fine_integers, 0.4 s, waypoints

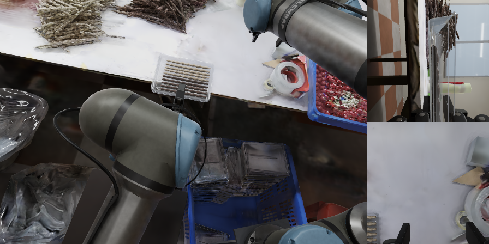R 580 -420 172, 16 -6 -98, -34 -94 0, 70. L 533 -161 21, 94 -34 -1, 1 0 100, 19. Camera 72 -3 745, 42 -17 -89, -18 -98 10
57956,-42001,17152,30510,-5274,2655,6971,53327,-16069,2065,13559,9576,9508,1852

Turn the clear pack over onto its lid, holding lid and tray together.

57943,-41995,17166,30501,-5281,2647,6960,53339,-16064,1020,13542,9572,9492,17
